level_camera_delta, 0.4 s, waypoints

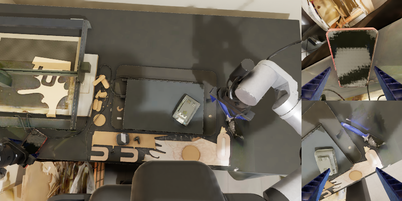R 286 909 180, 0 100 0, 80 0 -60, 102. L -540 1086 33, 9 98 15, -84 0 54, 97. Camera 1105, 0 97 23, 100 0 0

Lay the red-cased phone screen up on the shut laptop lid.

R500500500500500500501 L500504500500500500465
